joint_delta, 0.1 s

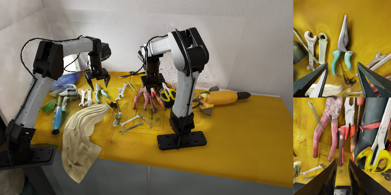R joints 19 89 59 -56 3 13, 260 -228 73, 8 -3 -100, 11 -99 4, 31. L joints -35 139 125 -77 0 -55, 383 41 47, -2 1 -100, 34 -94 -1, 70. Camera -552 -95 696, 78 -10 -62, -13 -99 0

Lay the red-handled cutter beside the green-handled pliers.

R507511496537524526500 L500500500500500500501
